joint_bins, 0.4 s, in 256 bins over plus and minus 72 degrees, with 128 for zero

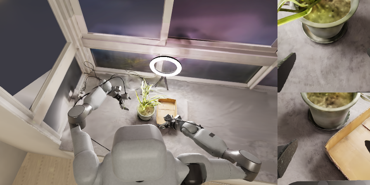R joints -59 22 -9 109 51 -20 -7, 434 -193 153, 53 47 -71, 66 -75 0, 100. L joints -9 -69 63 -40 -32 -5 69, 586 50 152, -11 -56 -82, -98 19 0, 100. Camera -95 -1 1406, 54 -2 -84, -5 -100 -1

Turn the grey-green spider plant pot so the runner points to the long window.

128 128 128 128 128 128 127 255 128 128 128 129 128 128 129 255
